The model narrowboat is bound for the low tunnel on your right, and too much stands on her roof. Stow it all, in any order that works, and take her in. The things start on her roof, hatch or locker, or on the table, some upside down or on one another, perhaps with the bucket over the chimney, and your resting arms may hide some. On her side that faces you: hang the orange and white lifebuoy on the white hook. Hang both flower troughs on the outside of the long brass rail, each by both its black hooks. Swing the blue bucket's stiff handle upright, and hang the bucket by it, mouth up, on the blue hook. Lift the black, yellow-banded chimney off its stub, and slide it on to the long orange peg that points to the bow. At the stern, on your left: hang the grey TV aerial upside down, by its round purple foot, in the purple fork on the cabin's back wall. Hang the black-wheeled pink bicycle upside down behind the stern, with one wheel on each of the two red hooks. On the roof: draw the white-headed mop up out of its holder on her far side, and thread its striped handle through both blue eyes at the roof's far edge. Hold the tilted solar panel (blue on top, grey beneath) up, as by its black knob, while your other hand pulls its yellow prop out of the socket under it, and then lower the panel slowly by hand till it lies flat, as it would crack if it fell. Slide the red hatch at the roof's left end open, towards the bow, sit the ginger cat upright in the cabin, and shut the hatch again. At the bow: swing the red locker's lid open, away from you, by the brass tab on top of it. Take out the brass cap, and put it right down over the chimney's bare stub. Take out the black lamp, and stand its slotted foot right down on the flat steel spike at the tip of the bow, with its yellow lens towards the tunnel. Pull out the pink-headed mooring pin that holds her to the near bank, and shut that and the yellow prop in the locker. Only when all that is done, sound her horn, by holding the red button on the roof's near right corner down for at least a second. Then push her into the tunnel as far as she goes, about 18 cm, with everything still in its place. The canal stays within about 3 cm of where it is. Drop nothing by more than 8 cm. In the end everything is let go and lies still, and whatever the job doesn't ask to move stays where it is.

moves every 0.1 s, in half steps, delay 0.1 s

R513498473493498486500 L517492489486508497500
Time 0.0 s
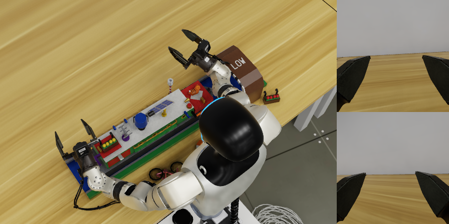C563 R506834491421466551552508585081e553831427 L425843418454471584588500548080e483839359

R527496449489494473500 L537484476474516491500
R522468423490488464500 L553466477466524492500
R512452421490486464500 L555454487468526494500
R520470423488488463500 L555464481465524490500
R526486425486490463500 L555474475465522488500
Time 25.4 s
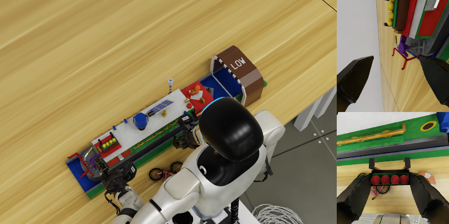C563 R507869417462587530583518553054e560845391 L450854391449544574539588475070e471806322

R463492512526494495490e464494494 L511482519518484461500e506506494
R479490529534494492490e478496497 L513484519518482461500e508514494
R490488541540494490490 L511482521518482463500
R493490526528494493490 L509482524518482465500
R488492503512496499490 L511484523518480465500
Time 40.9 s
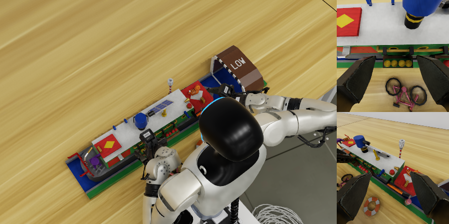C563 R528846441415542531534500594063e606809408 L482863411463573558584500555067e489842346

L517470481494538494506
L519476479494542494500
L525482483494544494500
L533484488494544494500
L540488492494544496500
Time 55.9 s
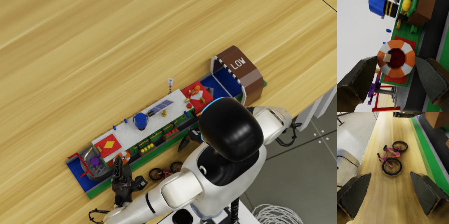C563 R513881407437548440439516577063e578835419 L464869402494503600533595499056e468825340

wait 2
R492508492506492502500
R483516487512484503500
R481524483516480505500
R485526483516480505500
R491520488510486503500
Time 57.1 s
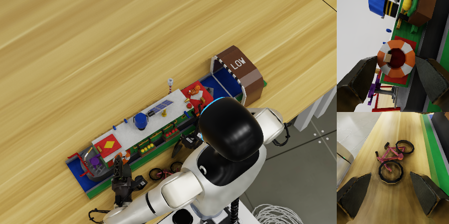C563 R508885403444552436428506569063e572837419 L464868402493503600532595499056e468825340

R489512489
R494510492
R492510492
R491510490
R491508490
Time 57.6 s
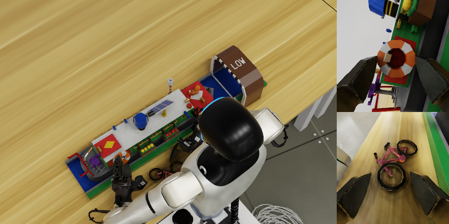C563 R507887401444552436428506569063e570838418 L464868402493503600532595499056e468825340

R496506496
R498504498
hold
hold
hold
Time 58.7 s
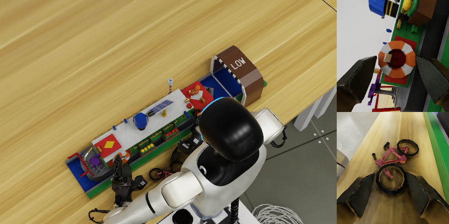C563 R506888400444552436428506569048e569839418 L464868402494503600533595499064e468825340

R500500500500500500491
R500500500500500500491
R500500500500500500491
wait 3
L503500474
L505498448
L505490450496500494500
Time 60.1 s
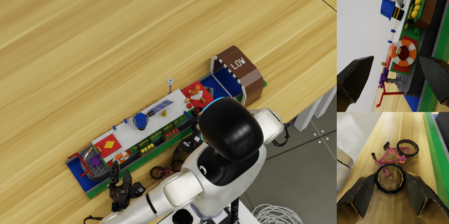C563 R507882400445554436427505568046e573836420 L464862395497509600542590493055e466816335

R512438499515490519490 L502468506486504463471
R516444503521488525490 L502470506486504461490
R514448507528486529490 L502472504484504459500
R510448507530484531490 L502472504484504457500
R499448510530482531490 L500472504484504457500
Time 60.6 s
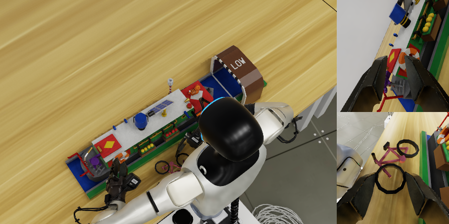C563 R511871401442555440421482559046e581831423 L464855396505521598563575481026e464807333

R493448514530482531490 L500470504484504455500
R483450519530484529490 L500472504484504455500
R477450521530484529490 L500472504486502455500
R467450524530484529490 L498474504486502455500
R465452528530484529490 L496474502484502457500
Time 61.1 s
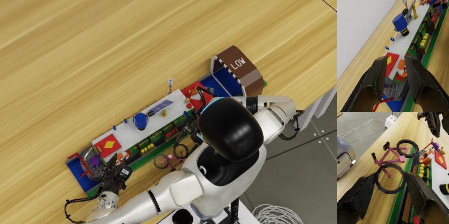C563 R508861404439555443421457543046e581828426 L464851397517530594580551469026e463801333

R460452530530484529490 L494474502484504457500
R454454530530484529490 L496476502484502457500
R444456535529486527490 L494480502486502457500
R440458537529486527490 L494482502484502459500
R457470528519492517490 L494486502490500470500
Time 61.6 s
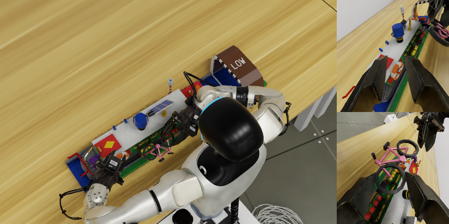C563 R495850410434553446430431517046e572826431 L464846397533535588590516459026e463797333

R455474528517494515490 L494488502491500474500
R446470533519492517490 L496488502491500472500
R442468535519492519490 L494484504491500472500
R450476533517494515490 L494484504493500474500
R455478528515496513490 L494484504493502478500
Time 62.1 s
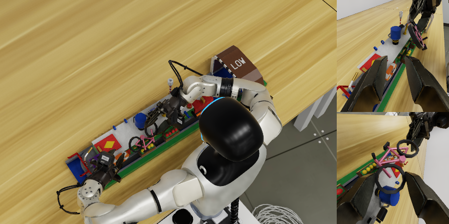C563 R484845415432552448438421502046e560824434 L464844398541535584590494458026e463796333

R459478526513496513490 L494486504495500482500
R465480524511496511490 L492488504495500486500
R471482520509498510490 L494490504497500488500
R477484515506498508490 L494490506500500492500
R487488513 L494486506495502480500
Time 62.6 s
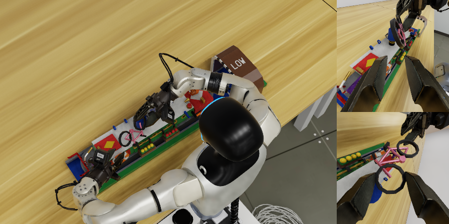C563 R477842419431552450444418493046e553821435 L465843397547534582588482457026e463796334

R492490508 L492480506490504470500
R496490506 L490476507486502463500
R496488506 L492476506486502459500
R496488506 L494476506486504459500
R496488506 L492476506486504459500
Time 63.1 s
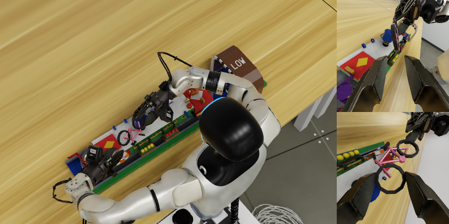C563 R477842419431552450444417492046e552821435 L465841398559529575578455457026e462797337

R496490504 L490480505493500472500e496512506
R496492504 L492486504499498486500e500510498
R498494504 L492486506
R498496502 L494486508
L496490504
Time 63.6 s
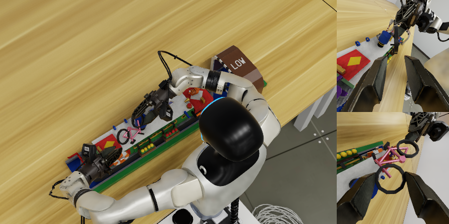C563 R476841420430551450445417492046e552821436 L464839398562525574571443459026e461798338

L496492502
L496494502
L496496500
hold
hold
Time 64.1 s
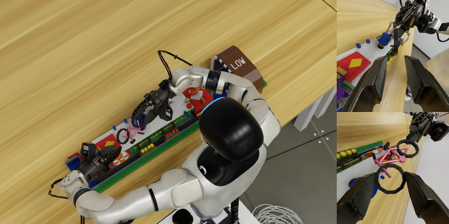C563 R476840420430551450445417493046e552821436 L464838399562524574572444458026e461798339

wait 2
L509504512498498502500
L517508521496498502500
L523508525
L521508523496500500500
L515504515
L513504513
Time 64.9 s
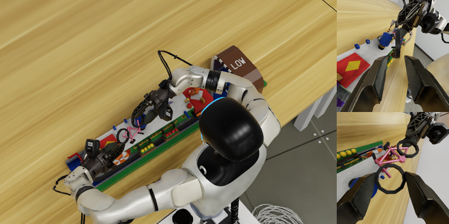C563 R476840420430551450445417493046e552821436 L466840402561527575573444461026e461798339

L513504513
L515504515
L515502515
L517502517
L513500513
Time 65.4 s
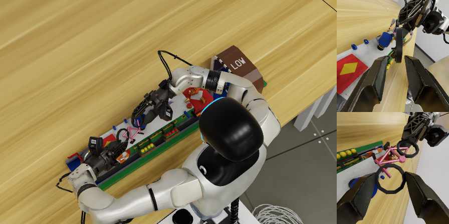C563 R476840420430551450445417493046e552821436 L468841405561527575573443462026e461799340

L509500510e502512498
L506498506e502510496
L504496506
L502494506
L504498504500502500474
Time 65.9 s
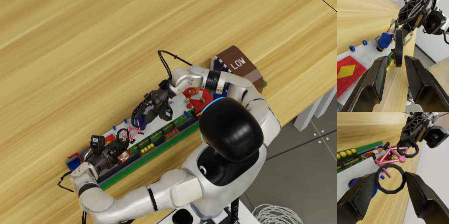C563 R476840420430551450445417493046e552821436 L469841406561527575573444461026e461800339

L504500502500500500474
L504500502500500500489
L502502500500500500495
L502502500500500500495
L502502500500500500495
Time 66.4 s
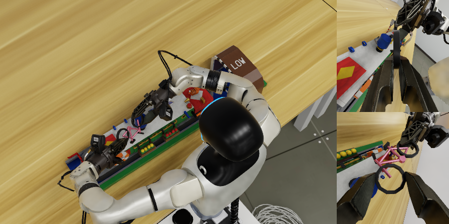C563 R476841420430551450445417493046e552821436 L469841406561527575573444461006e461800339

hold
hold
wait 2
R500500500500500500514
R500500498500500500512
R500500498500500500507
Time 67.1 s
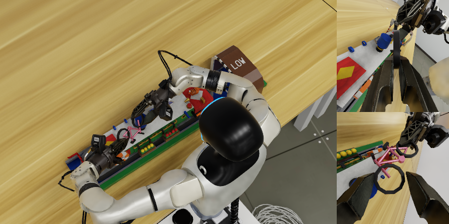C563 R476840420430551450445417493053e552821436 L470841406561527574573444461006e461800339

L496498500
R502502504 L496498500
R502502502
hold
hold
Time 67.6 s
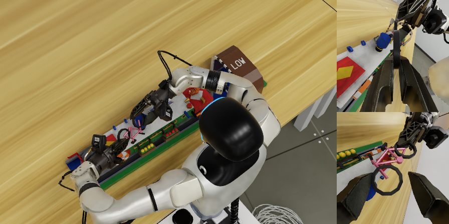C563 R476840419430551450445417493057e553820436 L470841406561527574573444461006e461800339

R515492511
R529482521
R537474524 L473498483504490508495
R537472522 L448498467507480516495
R525478513 L452498470507480516495
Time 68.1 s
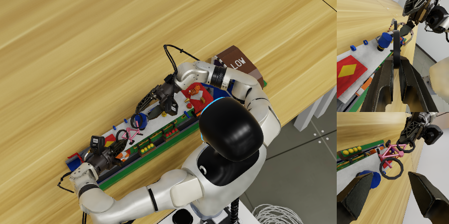C563 R482837424430552451444417492057e556819437 L466842403556529577577447464006e461799338

R512488503 L451494473509478516495
R504496498 L442494467511474517495
L450496471509478516495
L446498469509478518495
L438500463509474518495
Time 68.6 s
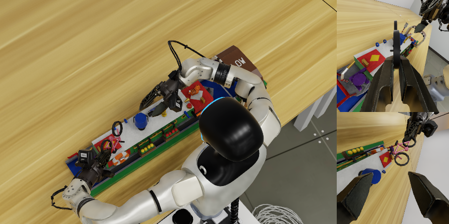C563 R483835424430551450445417492057e558818438 L456841397541530586587459473006e463797333

L446500467507476514495
L444500465507474516495
L436504459507470516495
L442504463505474514495
L440504463505474514495e507518486
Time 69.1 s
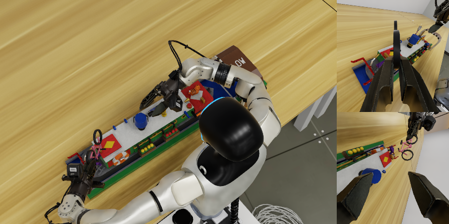C563 R483835424430551450445417493057e558818438 L443842389520529594595470489006e465798330

L436510459505472516495e507524486
L438500469507474516495
L433494475509472520495
L432510463505466518495
L436530465505460520495
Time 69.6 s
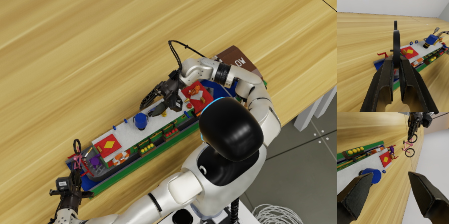C563 R483835424430551450445417493057e558818438 L432846382499527596597478507006e466804329

L443534473505458522495
L461542490505458522495
L474550497503458522495
L494560508501462520495e524558497
L509562512499470514495e526560499
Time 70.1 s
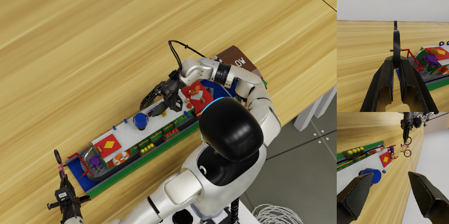C563 R483835424430551450445417493057e558818438 L425857381465520592592489537006e468814329

L507546514499476516495
L498518508499486514495
L502522504497488510495
L504524504498488508495
L508528506498490506495
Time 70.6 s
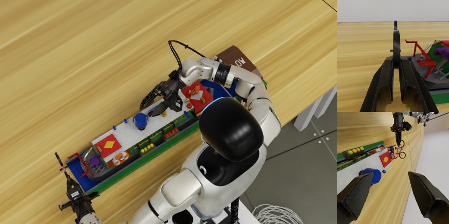C563 R483835424430551450445417493057e558818438 L426865384451517586586495550006e472823330

L508522502496492506495
L506520502496494504495
L508520504498494504495
L508520502498494504495
L508518502498494504495
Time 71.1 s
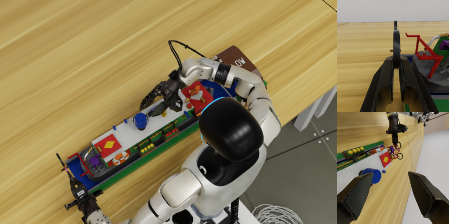C563 R483835424430551450445417493057e558818438 L427869386445515582583497556006e474828333

L506514502496496504495
L506510500
L506506498
L506506498
L506506498
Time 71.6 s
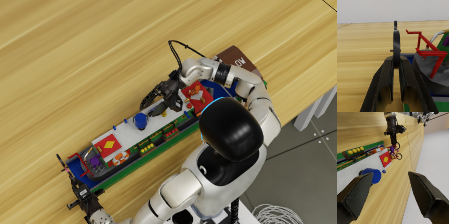C563 R483835424430551450445417493057e558818438 L427870386443514581582499558006e475830334

L506506498
L506504500
L504504500
hold
hold
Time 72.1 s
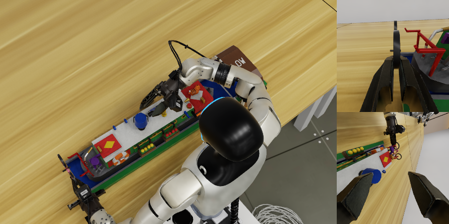C563 R483835424430551450445417493057e558818438 L428871386444515581582500557006e475830334

hold
L512500507
L525500517
L525498519
L523498517
L519498515
L521496517
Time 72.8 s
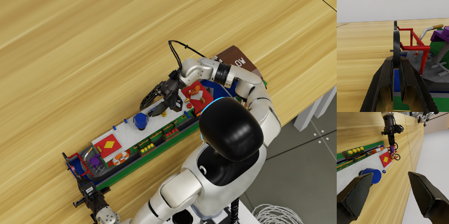C563 R483835424430551450445417493057e558818438 L432871388443516581582500558006e475829334

L517496515
L511496511
L504496508
L502500504
L504506502
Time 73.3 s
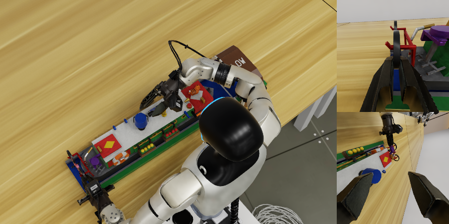C563 R483835424430551450445417493057e558818438 L434871390443516581582500558006e475830334

L502510498
L500512494
L502510494
L500510494
L502508496
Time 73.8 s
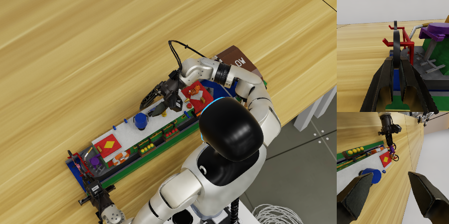C563 R483835424430551450445417493057e558818438 L435872390443514581582501557006e476831335

L502508496
L502508498
L502508498
L502506498
hold
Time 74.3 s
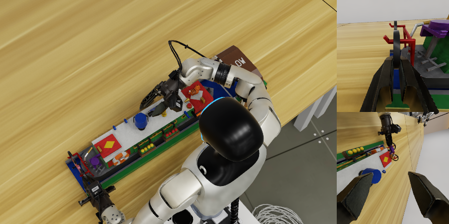C563 R483835424430551450445417493057e558818438 L435873389443515581582501557006e476831335

hold
hold
R497496510510490507465 L498498500502500500514
R493494520521482517465 L500498500502500500510
R489494529529478523479 L498498500502500500506
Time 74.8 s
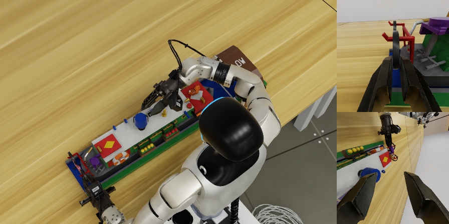C563 R483835425430550449448416488035e556817438 L435873389444515581582500557012e476831334

R491496528529476525500 L496498498
R493498528529476523500 L511494477
R497500528529474521500 L528490459
R499502528529476521500 L550480453500502500535
R503508526529476517500 L564474461500508500535
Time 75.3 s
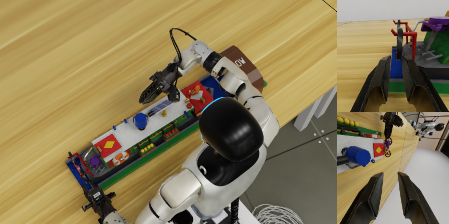C563 R479831431429545446475412459023e546811438 L438872382442516580581500559030e477829331

R507514522522486507500 L551480477502508500521
R505514518522486507500 L558476493504514500500
R501504514523482513500 L566468499504516500500
R499504514523484511500 L566470503502516500500
R501506512525484511500 L567472523504520500500
